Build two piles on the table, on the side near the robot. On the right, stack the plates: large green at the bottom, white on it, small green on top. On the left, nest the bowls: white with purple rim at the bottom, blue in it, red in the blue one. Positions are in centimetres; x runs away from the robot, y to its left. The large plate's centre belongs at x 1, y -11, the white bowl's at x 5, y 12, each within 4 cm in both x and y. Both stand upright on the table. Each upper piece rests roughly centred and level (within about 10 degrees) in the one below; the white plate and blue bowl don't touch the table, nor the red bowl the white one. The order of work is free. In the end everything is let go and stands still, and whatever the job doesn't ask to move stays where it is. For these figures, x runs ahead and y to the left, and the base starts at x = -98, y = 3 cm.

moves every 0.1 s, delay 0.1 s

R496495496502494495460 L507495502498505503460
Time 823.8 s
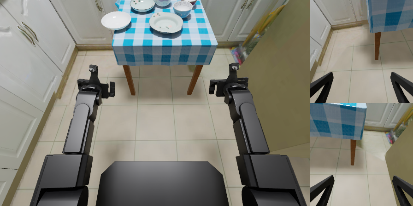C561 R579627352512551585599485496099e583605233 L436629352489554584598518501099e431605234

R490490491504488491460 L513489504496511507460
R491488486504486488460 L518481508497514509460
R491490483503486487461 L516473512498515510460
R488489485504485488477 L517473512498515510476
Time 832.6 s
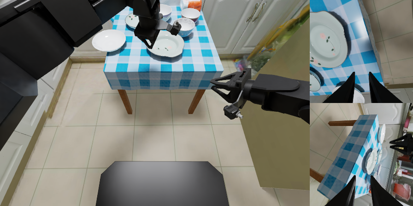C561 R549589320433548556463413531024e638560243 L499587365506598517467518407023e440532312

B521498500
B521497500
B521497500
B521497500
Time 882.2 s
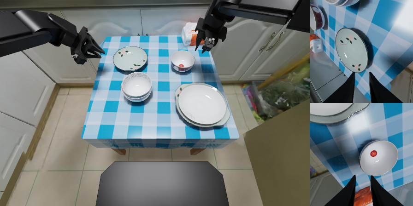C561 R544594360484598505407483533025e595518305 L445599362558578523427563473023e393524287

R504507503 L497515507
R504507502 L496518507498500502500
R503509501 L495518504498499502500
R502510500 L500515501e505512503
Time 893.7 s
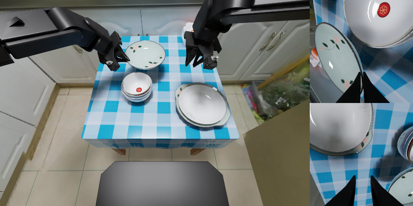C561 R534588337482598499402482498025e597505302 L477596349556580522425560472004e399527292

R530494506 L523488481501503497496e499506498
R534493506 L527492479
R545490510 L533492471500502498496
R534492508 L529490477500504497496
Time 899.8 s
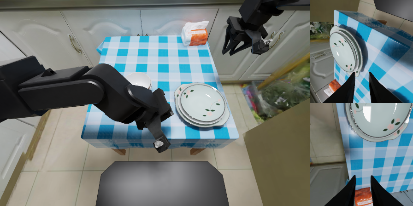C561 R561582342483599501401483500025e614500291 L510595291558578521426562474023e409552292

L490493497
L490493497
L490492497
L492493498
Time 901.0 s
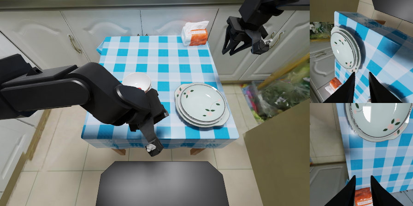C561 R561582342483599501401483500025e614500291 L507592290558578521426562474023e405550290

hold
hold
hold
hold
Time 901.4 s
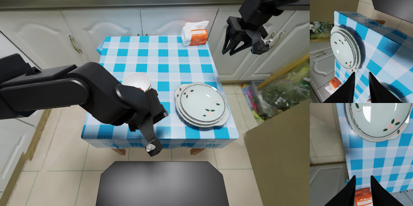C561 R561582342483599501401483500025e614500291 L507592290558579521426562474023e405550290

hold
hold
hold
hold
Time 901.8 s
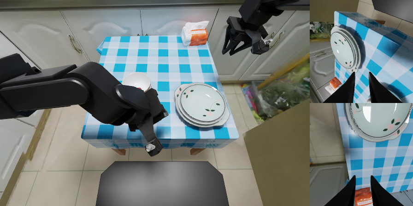C561 R561582342483599501401483500025e614500291 L507592290558579521426562474023e405550290

hold
hold
hold
hold
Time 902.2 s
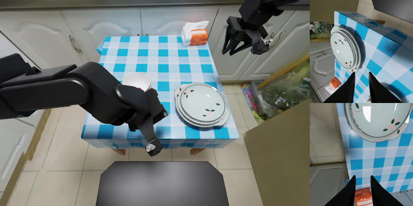C561 R561582342483599501401483500025e614500291 L507592290558579521426562474023e405550290

done
